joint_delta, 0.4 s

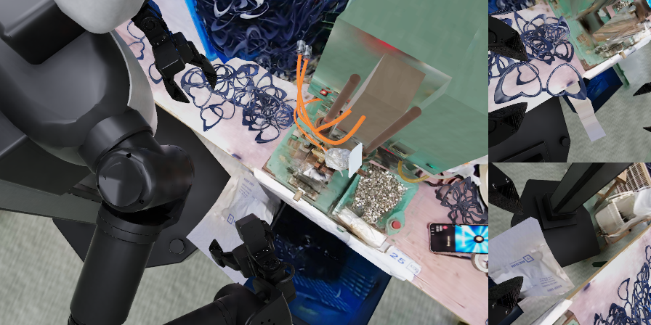R joints 63 -26 -36 -115 9 -15 80, 46 -340 87, -1 58 -81, 96 -22 -16, 92. L joints -48 44 -85 -148 23 69 -17, 199 -39 155, 2 -55 -84, -96 23 -18, 64. Camera 44 -390 1204, 12 14 -98, 77 -64 0

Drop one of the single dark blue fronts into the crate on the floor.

R492507515489497509497500 L500500500500500500500486
